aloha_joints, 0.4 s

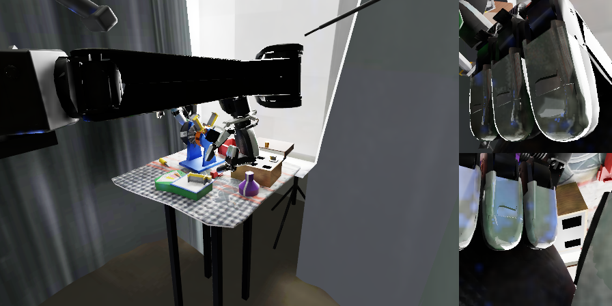R joints -4 -70 64 -14 -85 25, 350 -110 101, 6 81 -58, -36 56 75, 30, tips 52 101 66, 58 49 73, 21 78 1, 33 77 -15, 45 76 -30. L joints 5 -63 88 -32 28 65, 512 155 150, -26 -79 -55, 96 -17 -21, 12, tips 28 -99 67, 31 -62 74, 12 -85 1, 27 -83 -11, 43 -81 -24. Camera -200 -564 416, 75 55 -37, 59 -81 0
[0.082, -1.103, 1.528, -0.552, 0.493, 1.135, 0.12, 0.028, -0.099, 0.067, 0.031, -0.062, 0.074, 0.012, -0.085, 0.001, 0.027, -0.083, -0.011, 0.043, -0.081, -0.024, -0.064, -1.213, 1.124, -0.238, -1.482, 0.436, 0.31, 0.052, 0.101, 0.066, 0.058, 0.049, 0.073, 0.021, 0.078, 0.001, 0.033, 0.077, -0.015, 0.045, 0.076, -0.030]

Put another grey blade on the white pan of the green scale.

[0.084, -1.101, 1.526, -0.551, 0.496, 1.143, 0.00, 0.028, -0.099, 0.067, 0.031, -0.062, 0.074, 0.012, -0.085, 0.001, 0.027, -0.083, -0.011, 0.043, -0.081, -0.024, -0.048, -1.228, 0.835, -0.672, -1.411, 0.276, 0.37, 0.052, 0.100, 0.066, 0.058, 0.050, 0.072, 0.021, 0.078, 0.001, 0.033, 0.077, -0.015, 0.045, 0.076, -0.030]
